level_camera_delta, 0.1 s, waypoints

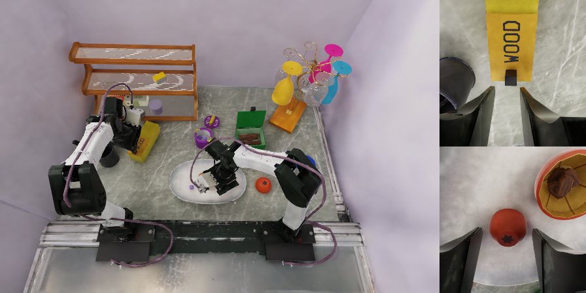R 59 949 354, -26 95 -18, -59 -1 80, 61. L -313 865 469, 11 93 35, 95 0 -30, 29. Camera 976, 4 87 48, 100 -5 0

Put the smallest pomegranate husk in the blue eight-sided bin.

R499500500501499500500 L500500501500501499501
